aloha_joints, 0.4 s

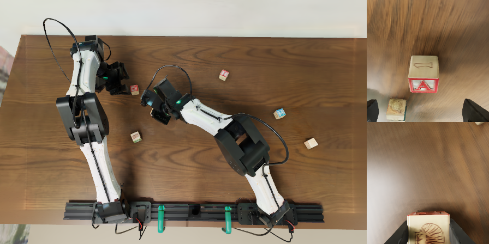R joints 43 131 93 -19 -14 -21, 379 152 27, 21 53 -82, 92 -38 0, 30. L joints 10 140 123 -76 25 -89, 475 266 67, 5 -42 -91, 98 17 -3, 69. Camera 27 37 896, 33 1 -94, 1 -100 0
[0.167, 2.445, 2.153, -1.319, 0.444, -1.559, 0.75, 0.746, 2.289, 1.623, -0.335, -0.251, -0.364, 0.32]

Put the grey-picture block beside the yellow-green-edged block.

[0.167, 2.445, 2.153, -1.319, 0.444, -1.559, 0.77, 0.738, 2.230, 1.651, -0.397, -0.258, -0.373, 0.00]
